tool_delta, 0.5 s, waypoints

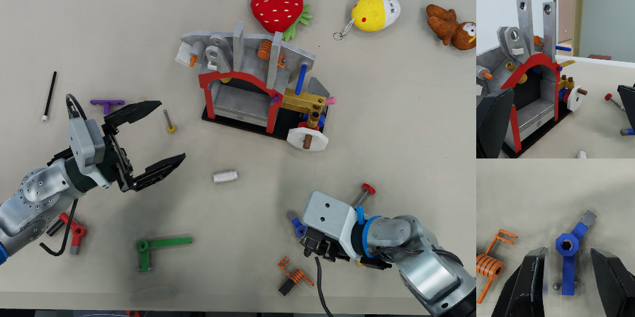R 114 634 122, -54 81 22, 38 0 92, 36. L -97 483 226, 89 -10 45, 45 -1 -89, 81. Camera 663, 0 93 36, 100 0 0

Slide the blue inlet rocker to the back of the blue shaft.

R500499506501500500464 L500500500500500500501
